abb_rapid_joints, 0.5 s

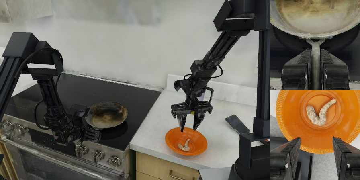R joints 7 17 36 0 30 -1, 333 -256 112, 9 1 -100, 10 -99 0, 47. L joints -19 51 33 7 -54 2, 447 123 26, 78 -36 -52, -42 -91 0, 13. Camera -289 3 627, 88 -8 -48, -9 -100 0
T_ROB_R: MoveAbsJ [6.7,17.1,36.2,0.1,29.7,-0.9], vmax, fine, tool0;
T_ROB_R: g_MoveTo 46.6;
T_ROB_L: MoveAbsJ [-19.4,50.6,32.7,6.5,-53.5,2.0], vmax, fine, tool0;
T_ROB_L: g_MoveTo 13.1;

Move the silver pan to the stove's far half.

T_ROB_R: g_MoveTo 47.1;
T_ROB_L: MoveAbsJ [-19.8,42.5,36.7,6.3,-49.0,1.5], vmax, fine, tool0;
T_ROB_L: g_MoveTo 0.0;
